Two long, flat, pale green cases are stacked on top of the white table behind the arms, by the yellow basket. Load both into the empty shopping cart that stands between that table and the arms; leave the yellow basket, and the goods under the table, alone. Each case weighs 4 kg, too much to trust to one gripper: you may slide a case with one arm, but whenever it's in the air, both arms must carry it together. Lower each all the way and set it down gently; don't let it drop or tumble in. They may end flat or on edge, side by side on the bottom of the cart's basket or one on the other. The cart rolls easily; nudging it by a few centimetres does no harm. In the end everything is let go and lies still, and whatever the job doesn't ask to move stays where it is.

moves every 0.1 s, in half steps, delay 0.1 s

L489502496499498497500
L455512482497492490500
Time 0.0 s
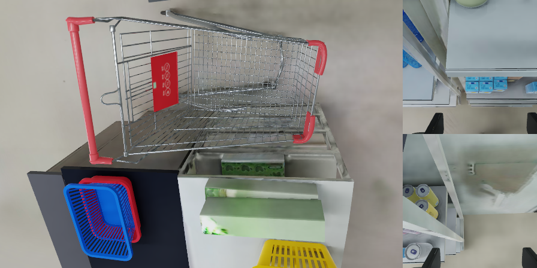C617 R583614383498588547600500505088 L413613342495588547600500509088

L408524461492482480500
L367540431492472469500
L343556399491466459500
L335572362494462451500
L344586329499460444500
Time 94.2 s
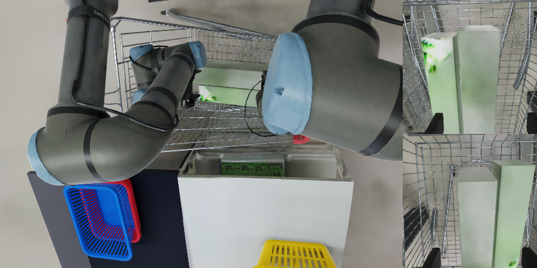C617 R497761184483599500496499400087 L439765186528596498504501600088

R501490498 L500492500
hold
hold
hold
hold
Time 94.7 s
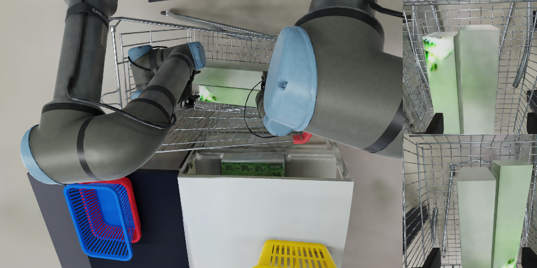C617 R497760184483599500496499400087 L439765186528596498504501600088

hold
hold
hold
hold
hold
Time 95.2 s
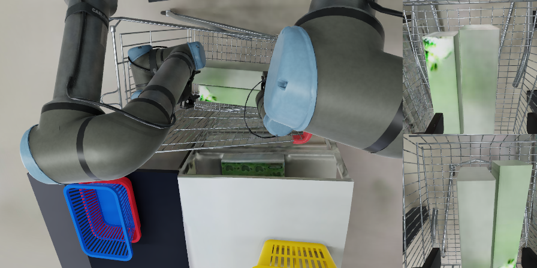C617 R497759184483599500496499400087 L439764186528596498504501600088

hold
hold
hold
hold
hold
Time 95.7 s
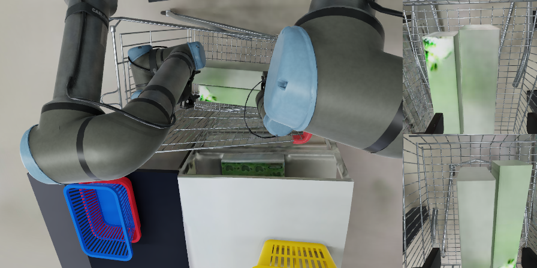C617 R497759184483599500496499400087 L439764186528596498504501600088

done
